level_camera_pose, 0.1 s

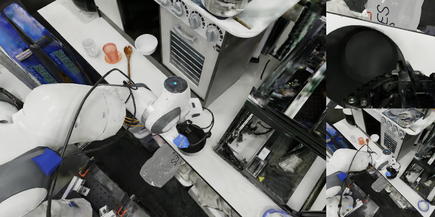R 41 849 301, 6 100 -7, -82 9 57, 4. Camera 848, -3 90 44, 100 3 0
R510712325506600493418509557004

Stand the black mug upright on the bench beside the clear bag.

R513715326507600494418509556000
